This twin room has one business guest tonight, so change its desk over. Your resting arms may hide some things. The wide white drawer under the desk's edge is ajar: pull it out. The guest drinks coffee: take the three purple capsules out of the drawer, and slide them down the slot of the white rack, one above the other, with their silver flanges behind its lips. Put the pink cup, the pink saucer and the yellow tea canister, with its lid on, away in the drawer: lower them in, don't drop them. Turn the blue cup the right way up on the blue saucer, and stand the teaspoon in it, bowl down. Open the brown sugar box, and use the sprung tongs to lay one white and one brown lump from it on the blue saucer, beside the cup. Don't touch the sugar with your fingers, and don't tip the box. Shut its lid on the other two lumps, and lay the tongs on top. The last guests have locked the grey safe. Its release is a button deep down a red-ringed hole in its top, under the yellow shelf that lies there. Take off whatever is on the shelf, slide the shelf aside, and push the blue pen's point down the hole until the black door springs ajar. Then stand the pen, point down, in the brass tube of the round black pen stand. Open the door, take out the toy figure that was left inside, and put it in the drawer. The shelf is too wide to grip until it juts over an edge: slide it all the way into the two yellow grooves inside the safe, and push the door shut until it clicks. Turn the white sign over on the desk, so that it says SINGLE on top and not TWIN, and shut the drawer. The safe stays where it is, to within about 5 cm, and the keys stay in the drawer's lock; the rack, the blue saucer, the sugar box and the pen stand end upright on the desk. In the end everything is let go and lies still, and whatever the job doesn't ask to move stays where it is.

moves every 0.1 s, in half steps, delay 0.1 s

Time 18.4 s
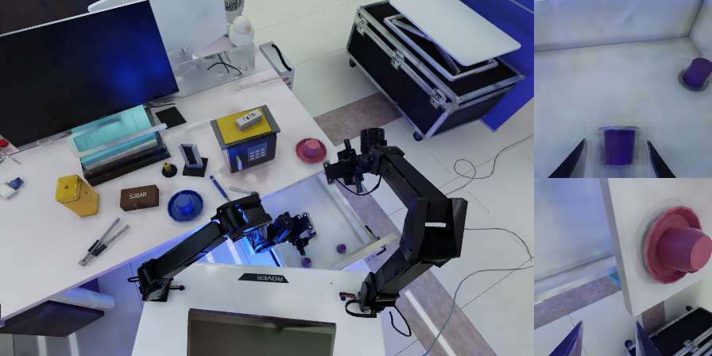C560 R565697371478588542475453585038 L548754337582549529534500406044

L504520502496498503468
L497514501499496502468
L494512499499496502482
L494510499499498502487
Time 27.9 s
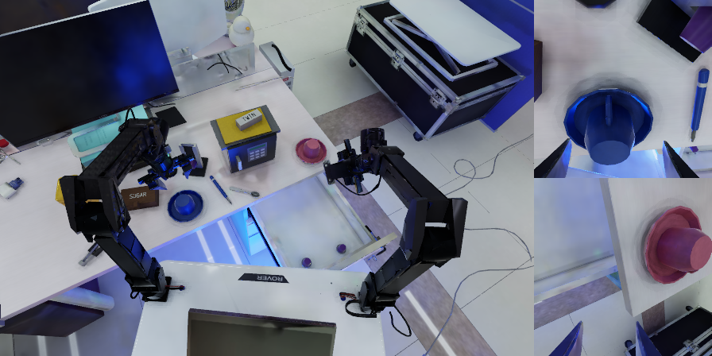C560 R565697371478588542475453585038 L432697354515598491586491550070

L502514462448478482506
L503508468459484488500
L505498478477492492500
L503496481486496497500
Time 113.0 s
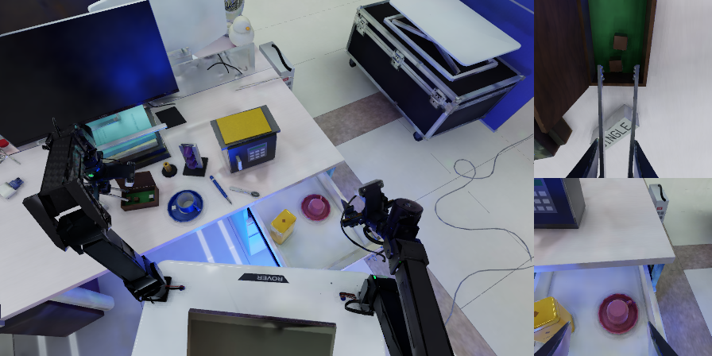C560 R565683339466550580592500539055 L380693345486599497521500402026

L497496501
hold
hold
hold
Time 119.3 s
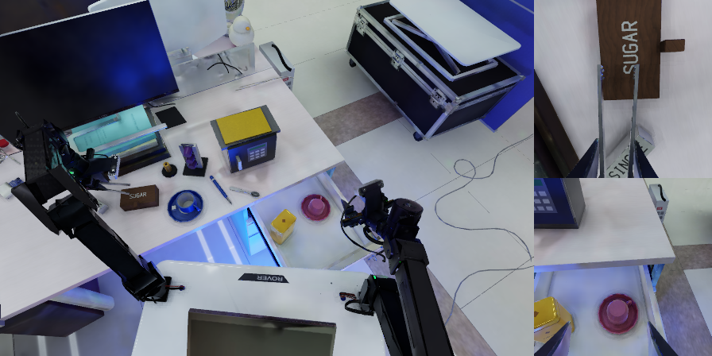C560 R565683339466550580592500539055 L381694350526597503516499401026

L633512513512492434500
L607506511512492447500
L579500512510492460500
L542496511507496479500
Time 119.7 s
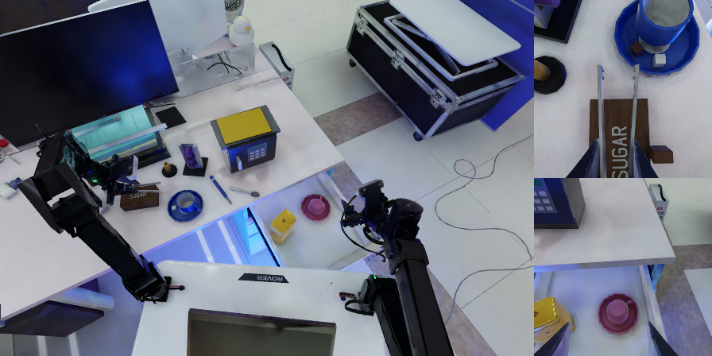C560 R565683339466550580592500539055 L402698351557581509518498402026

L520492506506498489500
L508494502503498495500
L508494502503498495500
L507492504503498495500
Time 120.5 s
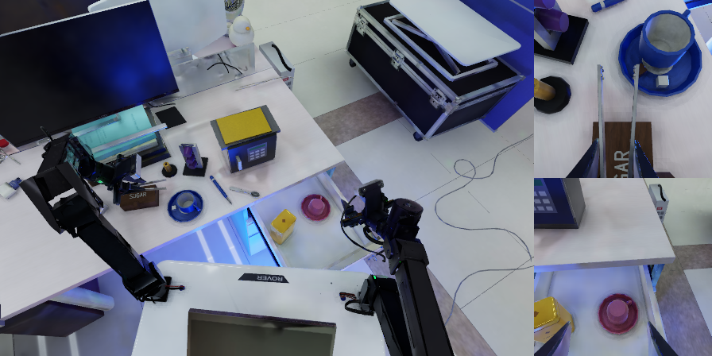C560 R565683339466550580592500539055 L406697352562577512520500402026

hold
hold
L502516501
L502534501
L501542503
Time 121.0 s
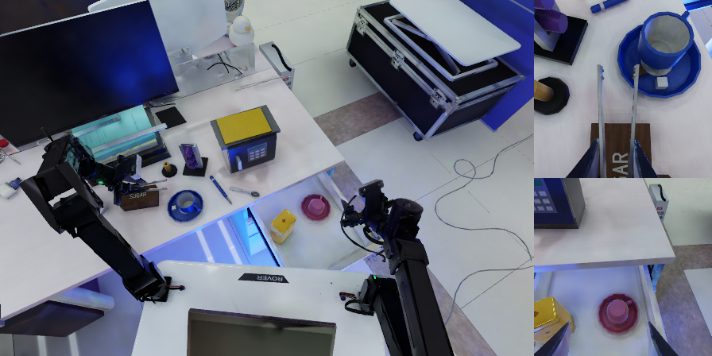C560 R565683339466550580592500539055 L407698352563577512520500402026

L498540504
L497524505
L498512504
L499506502
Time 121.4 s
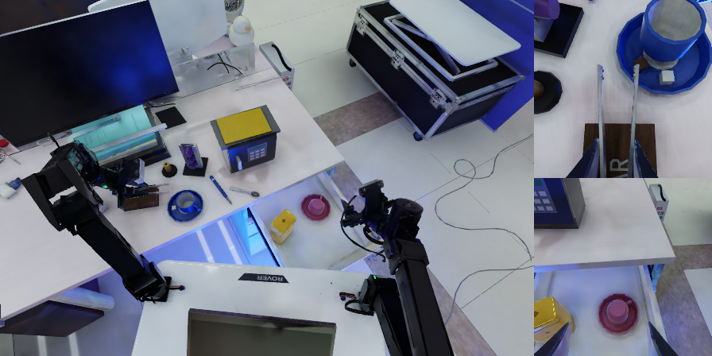C560 R565683339466550580592500539055 L407704352563577513520500402026

L499506502
L499504502
L499504502
L499504502
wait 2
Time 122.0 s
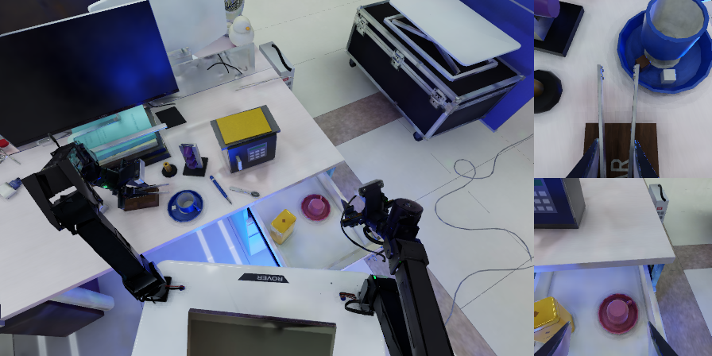C560 R565683339466550580592500539055 L406704352563577513520500402026

hold
hold
L500500500500500500524
L500500500500500500524
L490472497498500499513
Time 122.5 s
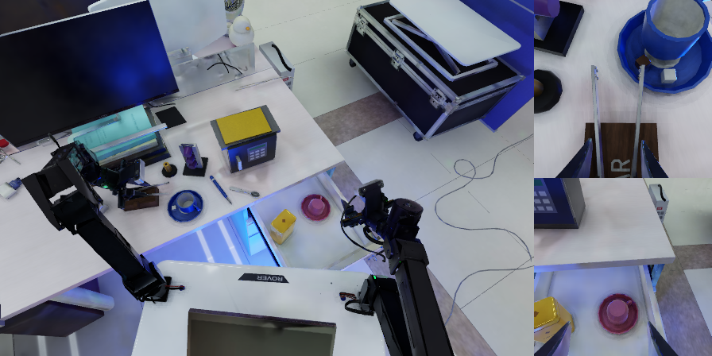C560 R565683339466550580592500539055 L406704352563577513520500402042

L480444494497498501500
L509446471478482516500
L541462452462466530500
L562480447450454539500
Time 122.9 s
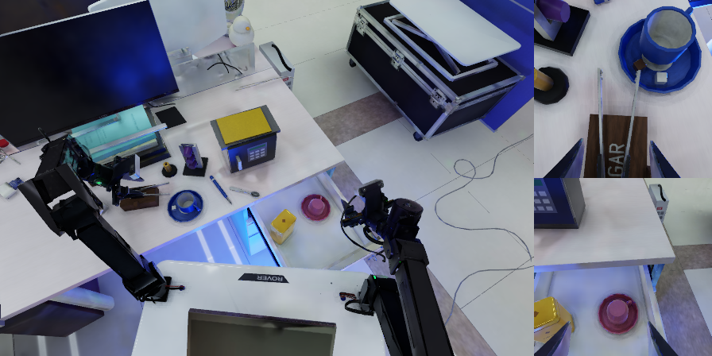C560 R565683339466550580592500539055 L407696350558581512527495404049

L563494449447446545500
L565498453451440546494
L567498458457434547494
L570498474472428549494
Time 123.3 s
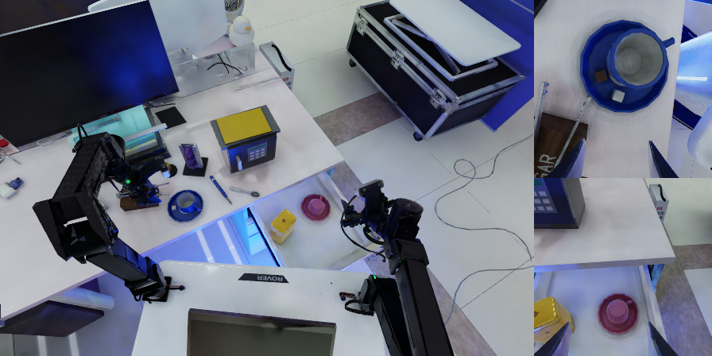C560 R565683339466550580592500539055 L422694340532595497556478420045

L572500484483424550500
L573500502500420547500
L571502515512418547500
L567510528524418540495
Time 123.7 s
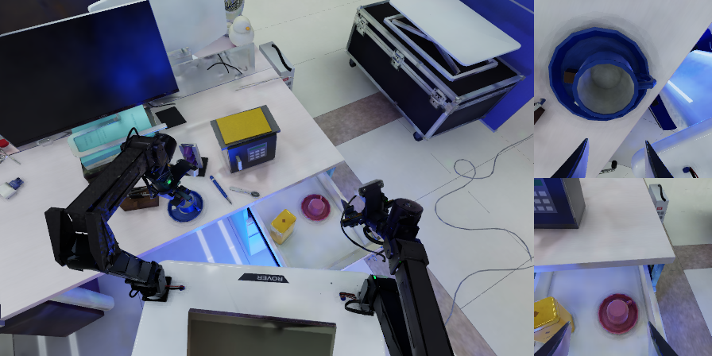C560 R565683339466550580592500539055 L438694337505600495588493453042

L563516540534416534495
L554524556545418521495
L548526564554422513500
L547530570561426505500
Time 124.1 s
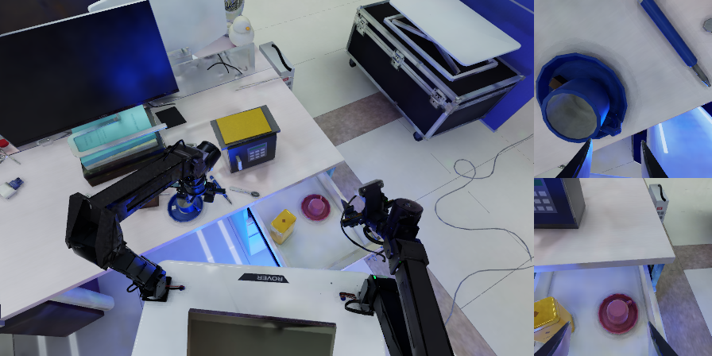C560 R565683339466550580592500539055 L452698343486598511599514498036

L543530572563428504500
L541528569562432503500
L537522567560436502500
L526514554549450501495
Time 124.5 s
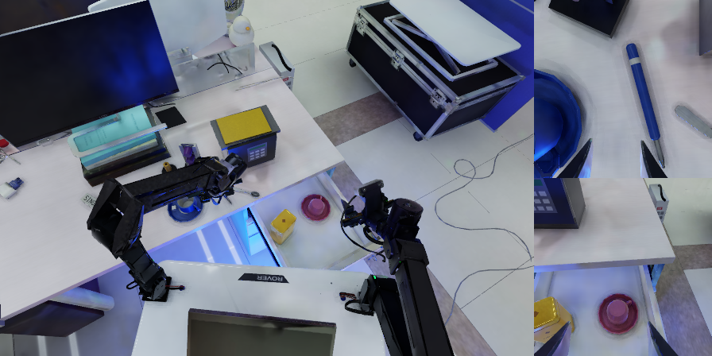C560 R565683339466550580592500539055 L461706353474590535590510542035

L517504545540462501495
L505494530526478502500
L498490517516488504500
L493488512512494504500
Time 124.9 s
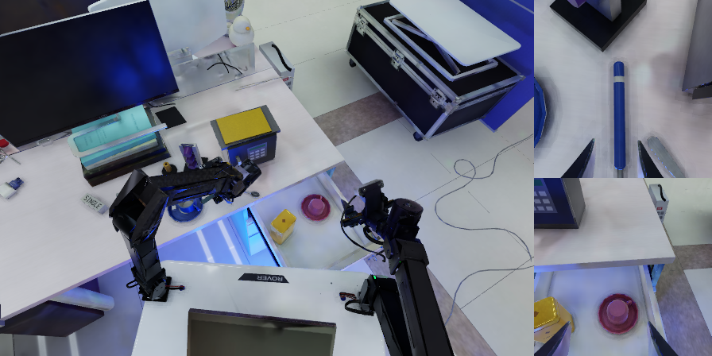C560 R565683339466550580592500539055 L465708358466583544580501560031

L493490510509498505500
L493492510509498505500
L493492510506498505500
L495492506505498503500
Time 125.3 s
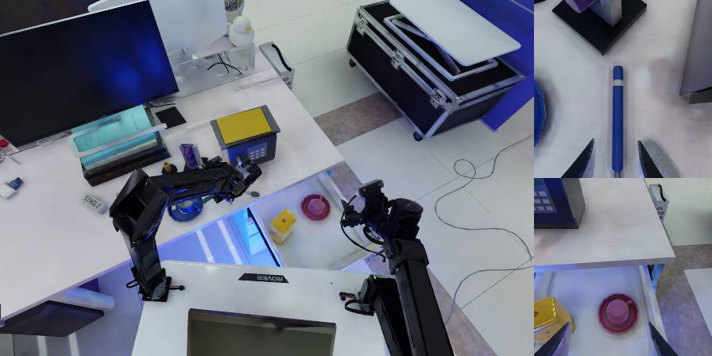C560 R565683339466550580592500539055 L465708359465582545579500561031

L495496504
L496498503
hold
hold
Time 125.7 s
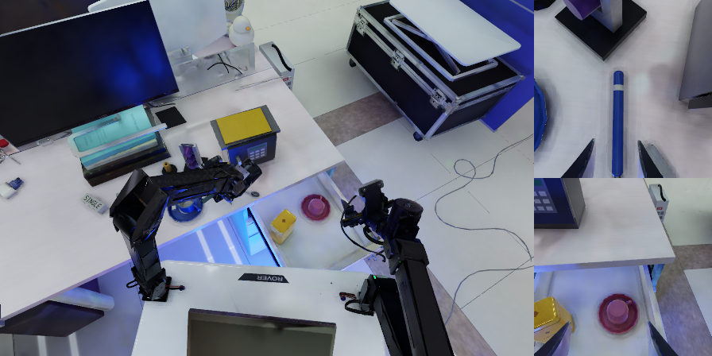C560 R565683339466550580592500539055 L464707359464581546579500561031

hold
L498518504
L495536504
L493542510
L490536515499502502500
L493528517
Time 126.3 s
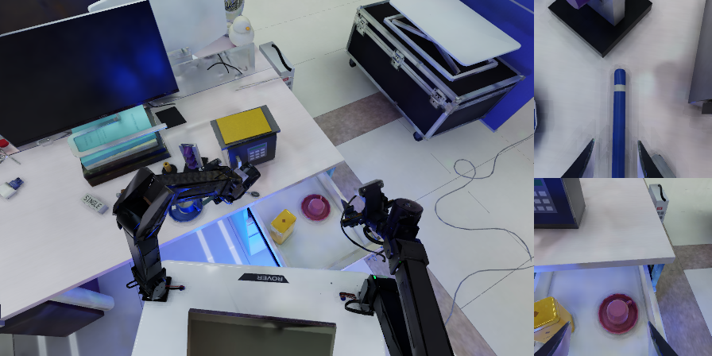C560 R565683339466550580592500539055 L463713360464581547579499562031

L496524512
L497514505499502502469
L499508502499502502469
L500506500497500501484
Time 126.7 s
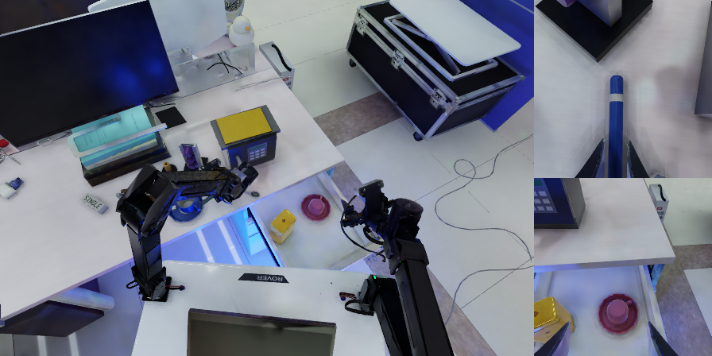C560 R565683339466550580592500539055 L462716362464580548579499561013

L500504500497500501490
L499506497497500501490
L499506497497502501490
L499504497
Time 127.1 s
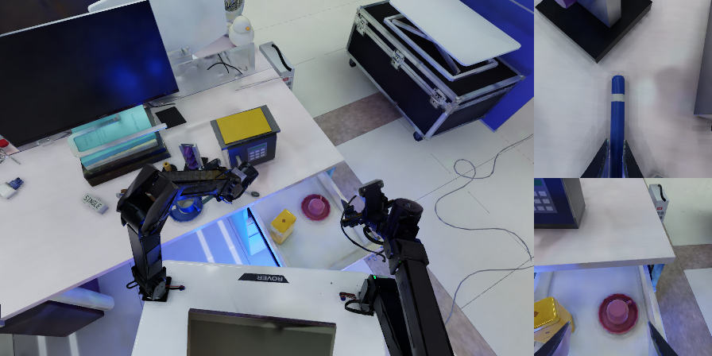C560 R565683339466550580592500539055 L462716363464580548579499561010

L501504498
L501504498
L499504497
L499504497
L501504498
L504476488
L506450480498504499490
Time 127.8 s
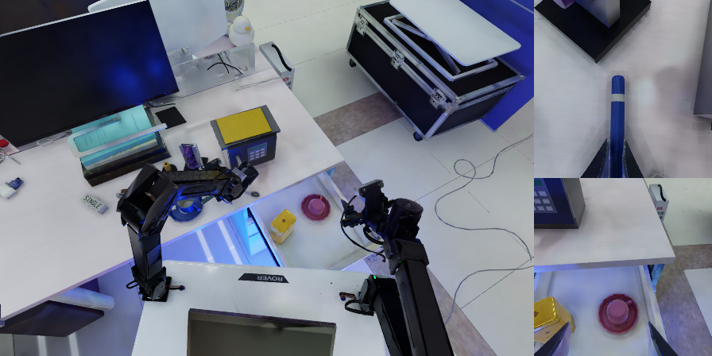C560 R565683339466550580592500539055 L462716362464580547579500561010

L496414457498522499490
L490390443499538497490
L462408435477552506490
L442432438455558513490
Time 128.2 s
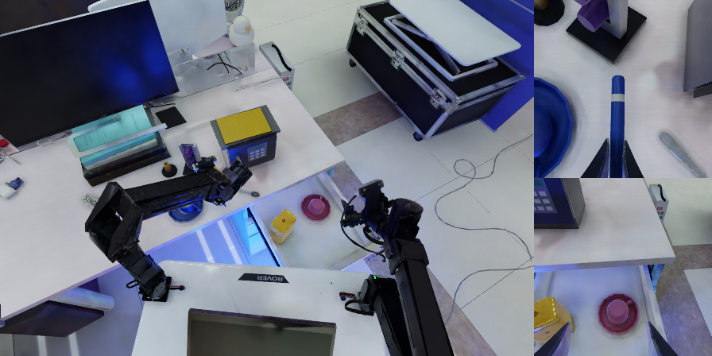C560 R565683339466550580592500539055 L460700354472582550588501548010

L427458441441558518490
L428466444436558518490
L426472443438562510490
L421474440441566505490
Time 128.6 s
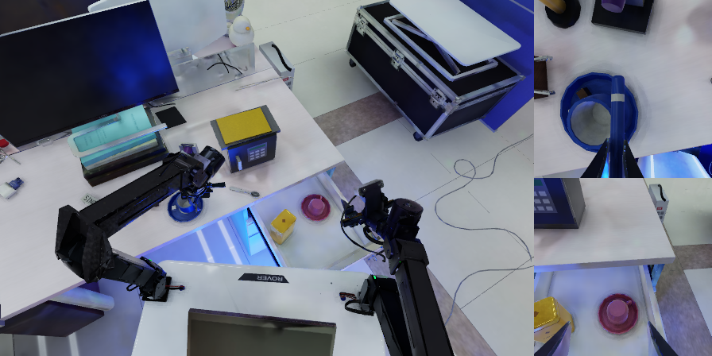C560 R565683339466550580592500539055 L446692344477594526597520512010

L417478438448572491490
L415484437453574478490
L416494440465576464490
L419504439473576457490
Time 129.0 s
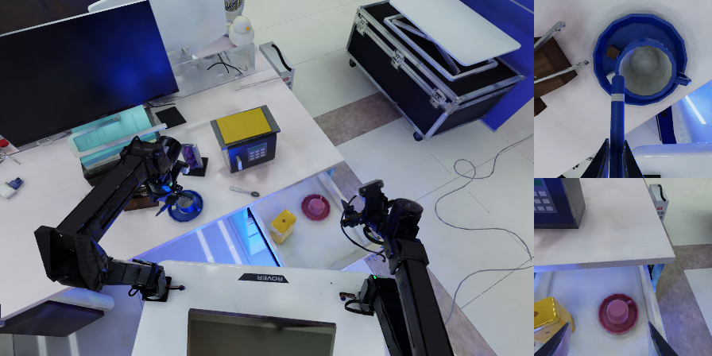C560 R565683339466550580592500539055 L428689334491600501594509468010

L422520443496578452490
L422536446513578450490
L433550456534574452490
L438560467549568454490
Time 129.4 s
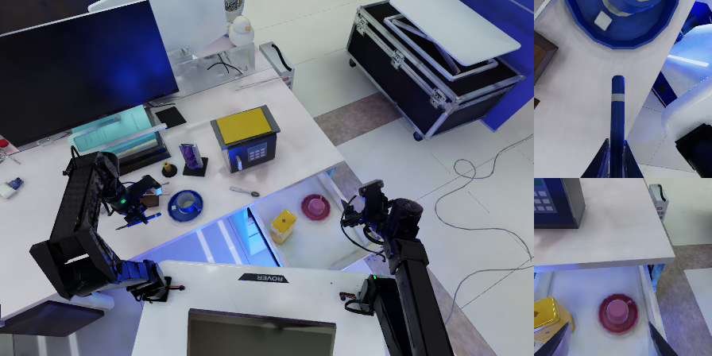C560 R565683339466550580592500539055 L411695322519598495573483434010

L441562474557560456490
L442562476561556457490
L458552485553546467490
L470542493543536478490
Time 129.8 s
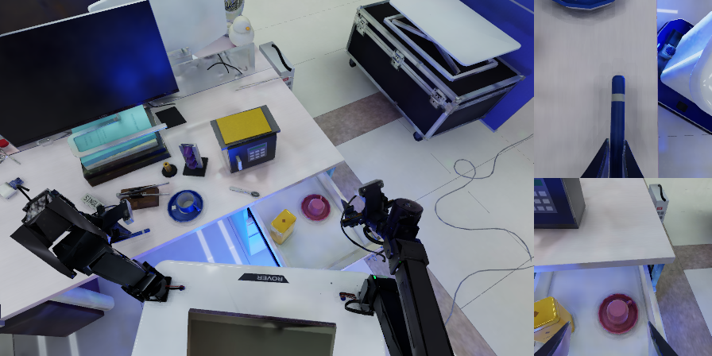C560 R565683339466550580592500539055 L399708314548587512544488411010

L485532503526522489490
L496530507514510496490
L503514508508502497490
L503502508505500498490
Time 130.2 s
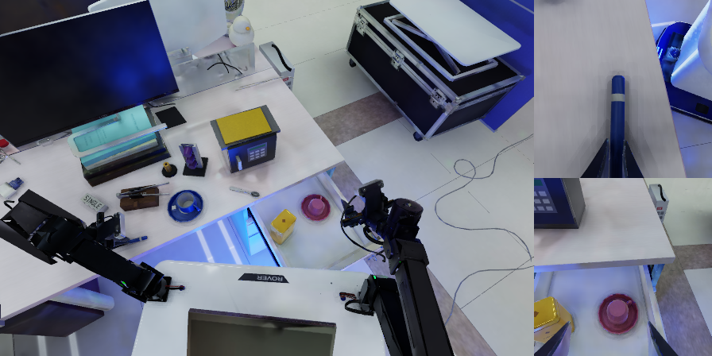C560 R565683339466550580592500539055 L396715312556581517531498405010

L501500507
L501500507
L501500507
L501500507
L501500507
L501500507
L501500507504498500516
L501500507504498500516
L494472503503500499512
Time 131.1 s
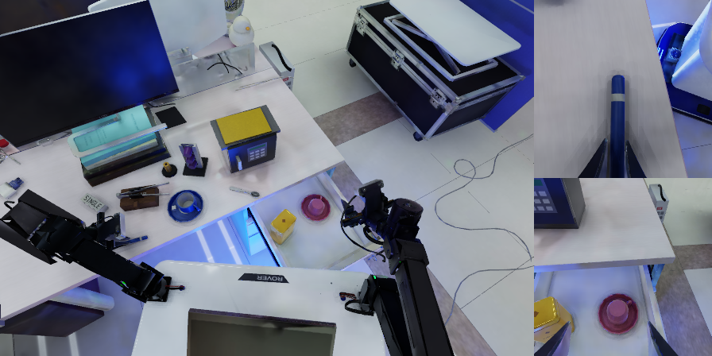C560 R565683339466550580592500539055 L396716313556581517531499405018

L488440501
L491430495486484501500
L498436490468468506500
L506462492450454510500
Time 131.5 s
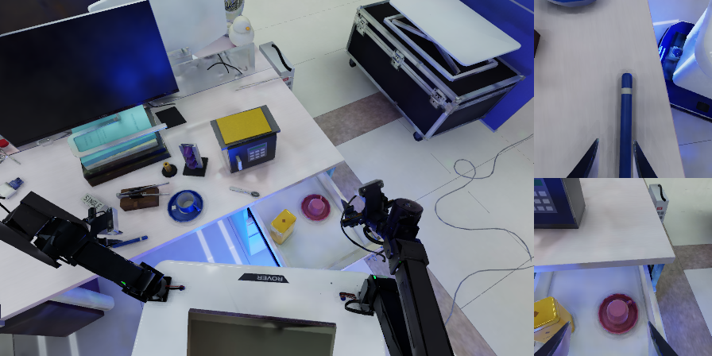C560 R565683339466550580592500539055 L393707313553583517536496407025

L511486497442446512500
L511498497438442515500
L509500496438440519500
L508500497442438524500
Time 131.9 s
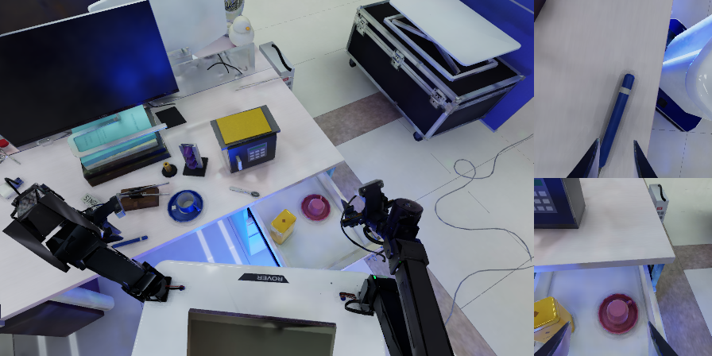C560 R565683339466550580592500539055 L394705313542591500563471428025

L508500497446434526500
L505500498451432529500
L508498497455432533500
L507500499462430539500
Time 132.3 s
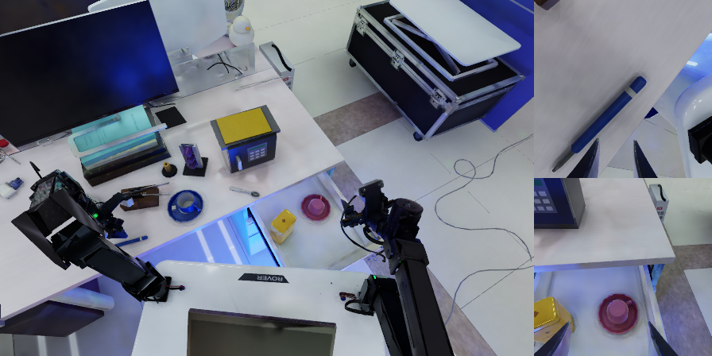C560 R565683339466550580592500539055 L396706313530594483588465468025

L507500499464430542500
L504498500472430549505
L504498500477432553505
L502498501484432557500
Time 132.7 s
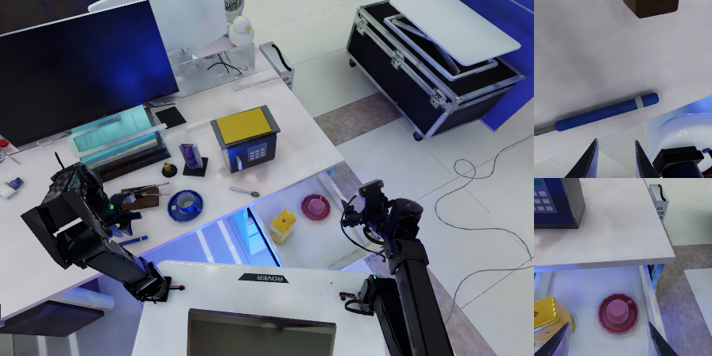C560 R565683339466550580592500539055 L398706314515595472599488512028

L502500501487432559500
L501500503494432558500
L501500503499432558500
L501498503507432560500
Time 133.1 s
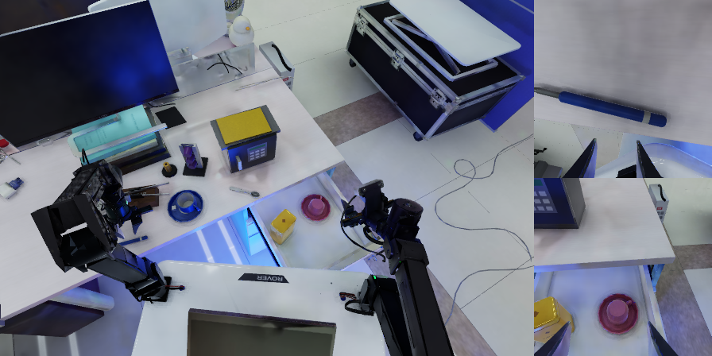C560 R565683339466550580592500539055 L400707314494594466585523548029

L501498503511432560500
L498496504521434559500
L497496505528434558500
L499496506536438557500
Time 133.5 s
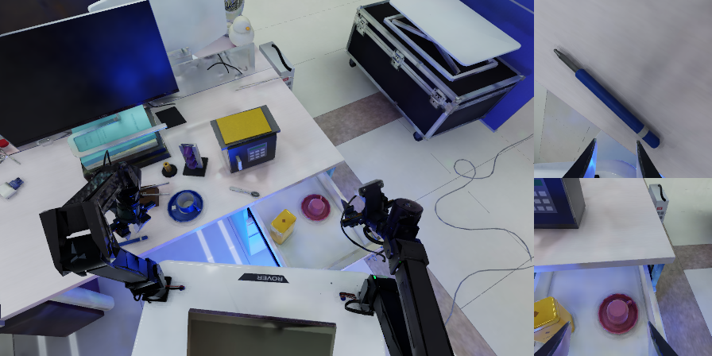C560 R565683339466550580592500539055 L401708314476591467548541578029

L499498506540440557500
L499496506543442556500
L496494507544444557500
L496494507544446555500
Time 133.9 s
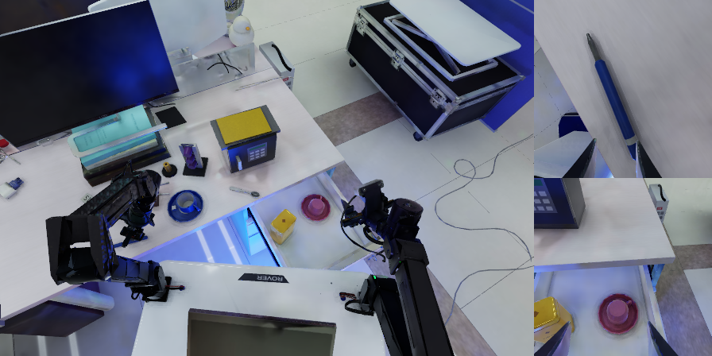C560 R565683339466550580592500539055 L403708315456586475505530595029

L495494506541450551500
L495494504533460540505
L495492502526470532505
L493492501514482521500
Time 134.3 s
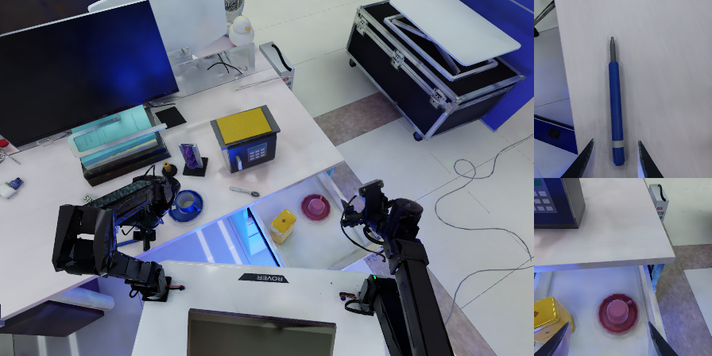C560 R565683339466550580592500539055 L404708316440577479474507596032

L492490498507492513500
L491490500503498508500
L491490500
L492492498
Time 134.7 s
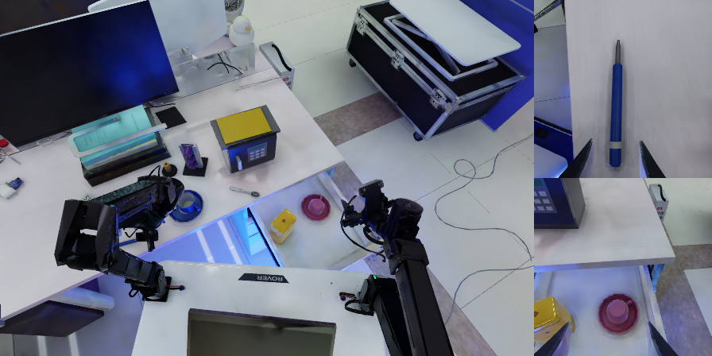C560 R565683339466550580592500539055 L404708316438575478468501595033

L494492499
L496494500
L497496501
hold
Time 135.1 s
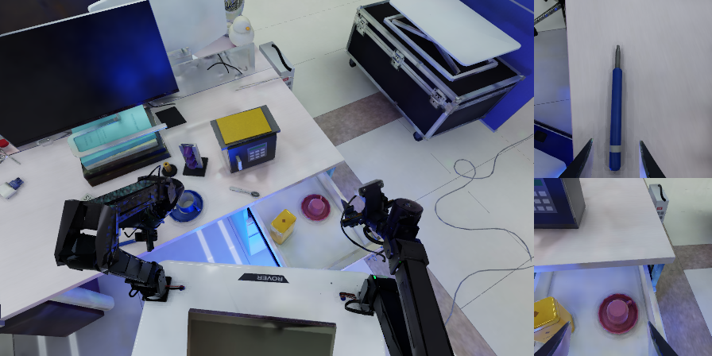C560 R565683339466550580592500539055 L403708315436574478468501595033

hold
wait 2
L496518495
L494538490
L489544492501502498500
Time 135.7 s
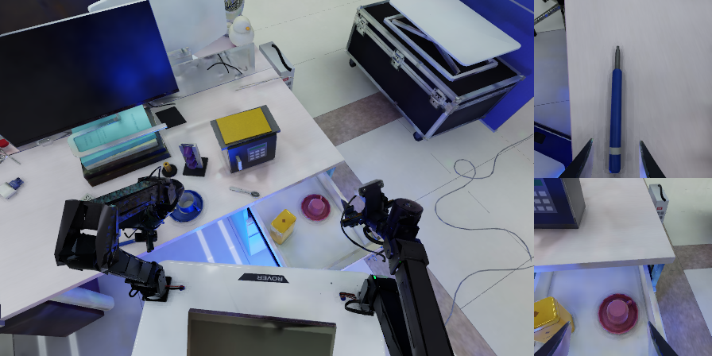C560 R565683339466550580592500539055 L403709315436573478468500595033

L484538496
L482526500
L484520501
L490512502500502500466
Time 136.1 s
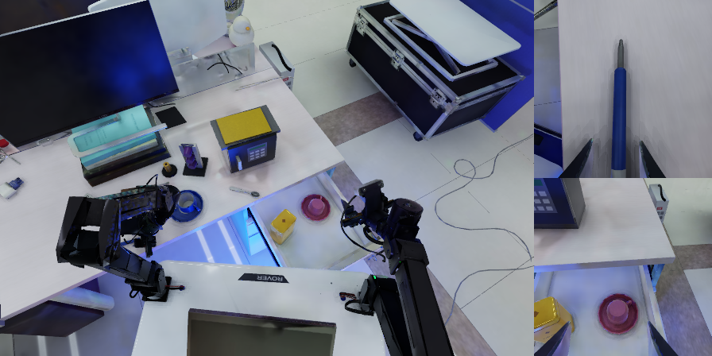C560 R565683339466550580592500539055 L400715313436574479468500595033

L497508501500502500466
L500504500500502500481
L500502500498502499490
L500504500498500499490
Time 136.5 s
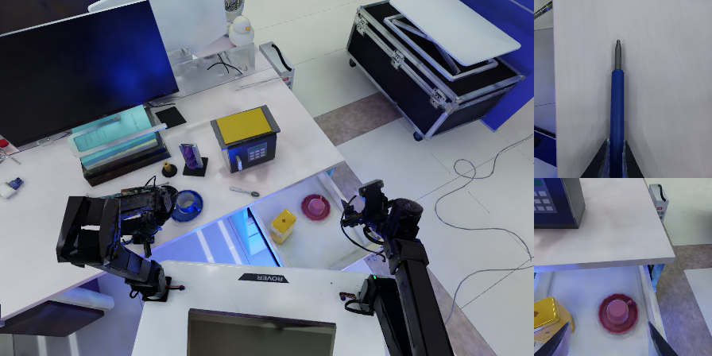C560 R565683339466550580592500539055 L399716313436574479469499595010

L500504500498500499490
hold
hold
hold
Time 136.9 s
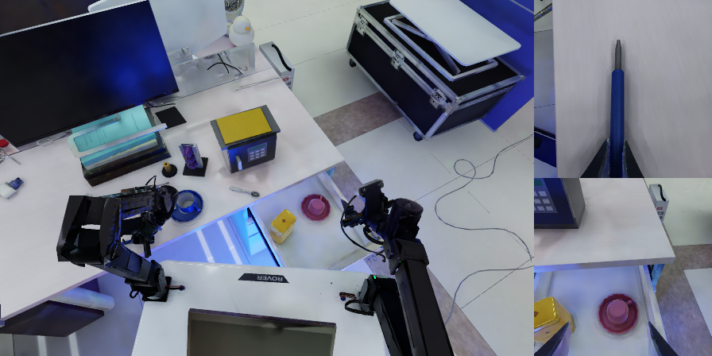C560 R565683339466550580592500539055 L399716313436574479469500595010

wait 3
L502474501
L502446501
L513418523508496493490
L523408542515492485490
L535406566525486479490
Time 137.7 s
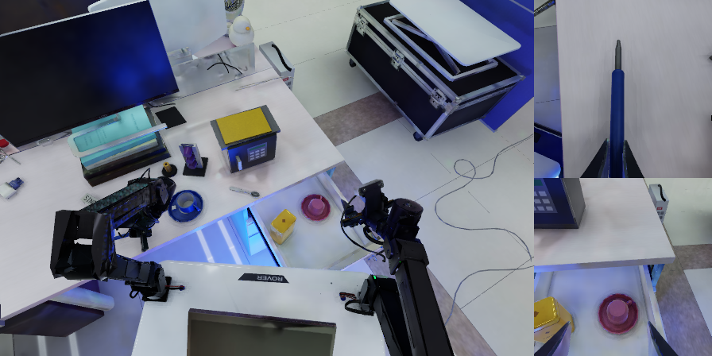C560 R565683339466550580592500539055 L400705318438577482468496595010

L546410576529484475490
L551414583530482473490
L550418585529482470490
L555424590530482468490
